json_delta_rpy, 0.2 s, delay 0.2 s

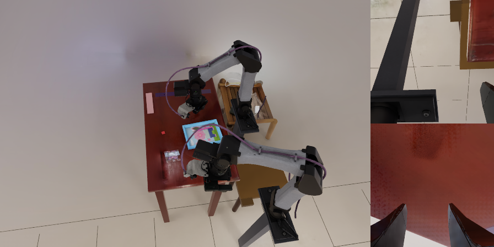R 229 -312 48, -5 -1 -100, 69 -72 -3, 32. L 226 146 161, 12 2 -99, -7 -100 -3, 86. Camera 411 487 1076, -7 -56 -82, -99 13 0

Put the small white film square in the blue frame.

{"right": {"position": {"x": -0.1, "y": -10.1, "z": -0.7}, "rotation": {"roll": -0.2, "pitch": 0.0, "yaw": 3.6}}, "left": {"position": {"x": 4.2, "y": 14.9, "z": 11.4}, "rotation": {"roll": 0.0, "pitch": -1.5, "yaw": 0.2}, "grip": 1.00}}
